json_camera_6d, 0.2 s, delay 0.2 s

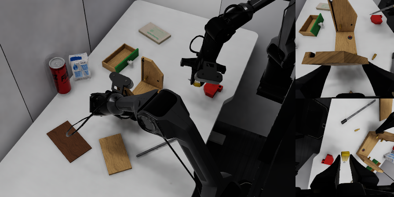R 163 -56 1186, -19 65 73, -98 -17 -11, 21. L -64 23 1226, 34 3 94, 86 38 -33, 88. Camera 1023, 0 -64 -77
{"right": {"position": [0.163, -0.056, 1.186], "rotation": [-0.053, 0.740, -0.670, -0.980, -0.167, -0.107], "gripper": 0.021}, "left": {"position": [-0.064, 0.023, 1.226], "rotation": [0.369, -0.924, -0.101, 0.865, 0.381, -0.326], "gripper": 0.088}}

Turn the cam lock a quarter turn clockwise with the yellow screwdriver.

{"right": {"position": [0.121, -0.082, 1.167], "rotation": [-0.153, 0.463, -0.873, -0.941, -0.337, -0.014], "gripper": 0.006}, "left": {"position": [-0.064, 0.023, 1.226], "rotation": [0.370, -0.924, -0.100, 0.865, 0.382, -0.326], "gripper": 0.081}}
